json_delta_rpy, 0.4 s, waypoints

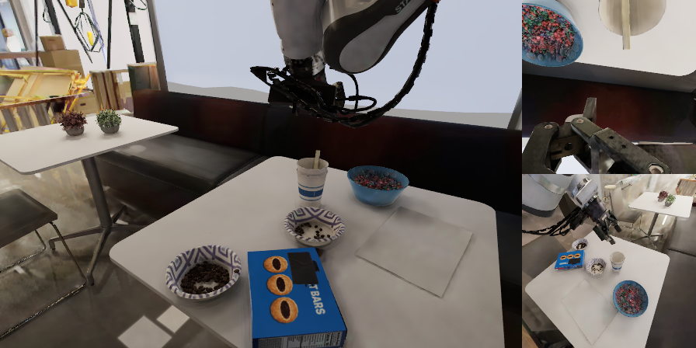R 642 -166 275, 13 -63 -77, 98 20 0, 87. Camera 331 519 444, 53 -74 -42, -82 -57 -1

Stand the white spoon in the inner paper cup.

{"done": true}
